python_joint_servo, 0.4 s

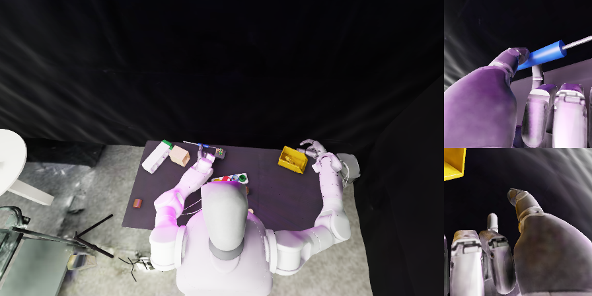R joints 50 -59 55 61 -67 21 -5, 585 -417 208, 35 71 -61, -80 56 20, 36, tips -46 -73 199, -44 -118 199, -25 -78 97, -4 -80 91, 14 -84 82. L joints 54 -16 27 51 57 -29 31, 659 175 72, 98 1 18, 18 -11 -98, 14, tips -39 90 190, -40 115 191, -22 83 95, -3 85 90, 15 90 78. Camera -93 -1 1357, 50 3 -87, 4 -100 -1
right.servo_j([0.870, -1.023, 0.958, 1.069, -1.172, 0.368, -0.086])
right.gripper.move(0.036)
right.move_thumb(-0.046, -0.073, 0.199)
right.move_index(-0.044, -0.118, 0.199)
right.move_middle(-0.025, -0.078, 0.097)
right.move_ring(-0.004, -0.080, 0.091)
right.move_little(0.014, -0.084, 0.082)
left.servo_j([0.946, -0.281, 0.463, 0.885, 0.990, -0.505, 0.545])
left.gripper.move(0.014)
left.move_thumb(-0.039, 0.090, 0.190)
left.move_index(-0.040, 0.115, 0.191)
left.move_middle(-0.022, 0.083, 0.095)
left.move_ring(-0.003, 0.085, 0.090)
left.move_little(0.015, 0.090, 0.078)

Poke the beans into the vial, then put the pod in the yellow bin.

right.gripper.move(0.039)
right.move_index(-0.044, -0.117, 0.199)
right.move_little(0.014, -0.085, 0.082)
left.servo_j([0.951, -0.288, 0.461, 0.906, 1.006, -0.543, 0.542])
left.gripper.move(0.000)
left.move_index(-0.040, 0.114, 0.191)
